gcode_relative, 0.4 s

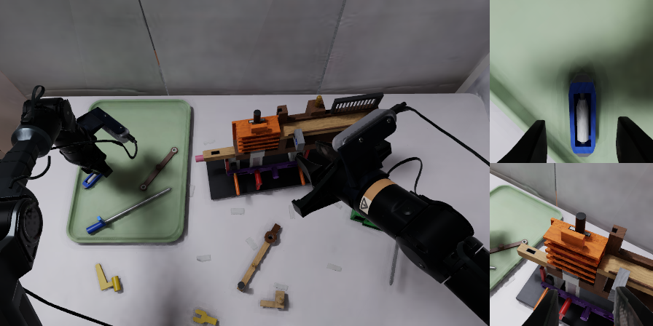R 323 -94 323, 71 47 -52, 57 -82 3, 33. L 436 353 57, 3 2 -100, -62 -79 -4, 42. Camera 67 12 864, 41 -1 -91, -1 -100 0

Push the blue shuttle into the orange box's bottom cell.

T1 G91 G1 X0.0 Y0.0 Z0.0 A0.0 B0.0 C0.0 S33.6
T2 G91 G1 X-1.1 Y0.2 Z-20.4 A-0.4 B0.4 C0.2 S42.3
